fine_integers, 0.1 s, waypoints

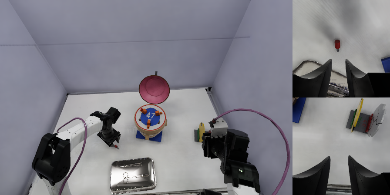R 216 -327 220, 76 5 -64, 7 -100 1, 34. L 317 134 58, 9 8 -99, 76 -65 2, 27. Camera -46 -53 878, 65 -1 -76, -4 -100 -2
21578,-32669,22002,-28213,-1070,-13171,3396,31651,13434,5782,-28158,-12951,-1858,2722

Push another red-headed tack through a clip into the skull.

21599,-32673,21980,-28166,-1173,-13260,3420,32189,14415,2282,-28794,-12818,-462,2836
